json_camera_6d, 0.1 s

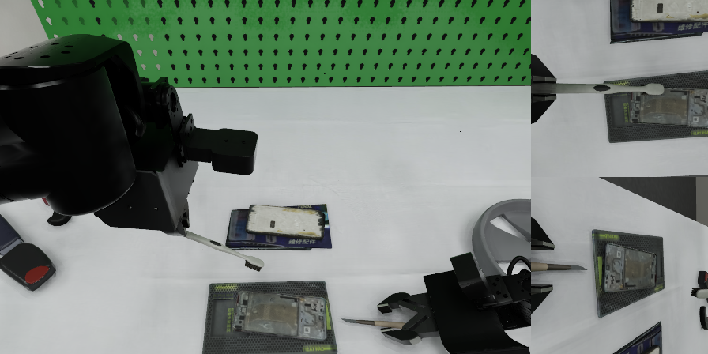R 207 241 548, -84 33 43, 8 -70 71, 33. L -127 70 474, 2 73 68, -9 68 -73, 10. Camera 580, 1 -71 -71
{"right": {"position": [0.207, 0.241, 0.548], "rotation": [-0.538, -0.630, -0.560, 0.083, -0.701, 0.708], "gripper": 0.033}, "left": {"position": [-0.127, 0.070, 0.474], "rotation": [0.996, 0.044, -0.077, -0.086, 0.678, -0.730], "gripper": 0.010}}

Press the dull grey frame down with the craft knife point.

{"right": {"position": [0.204, 0.244, 0.551], "rotation": [-0.538, -0.623, -0.568, 0.076, -0.707, 0.704], "gripper": 0.000}, "left": {"position": [-0.127, 0.070, 0.474], "rotation": [0.996, 0.044, -0.077, -0.086, 0.678, -0.730], "gripper": 0.003}}
